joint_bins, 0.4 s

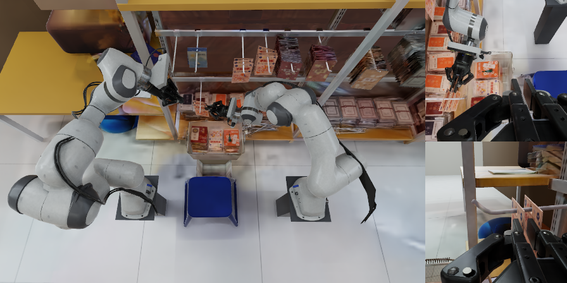R joints 32 62 2 -99 135 106 11, 521 91 450, 26 97 -1, 97 -26 0, 14. L joints -6 -43 -12 -148 -50 110 -90, 310 184 857, 0 -64 -77, -100 1 0, 11. Camera -244 23 1705, 39 2 -92, 1 -100 -2

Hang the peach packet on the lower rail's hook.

124 121 126 110 125 118 123 36 128 128 128 128 128 128 128 35
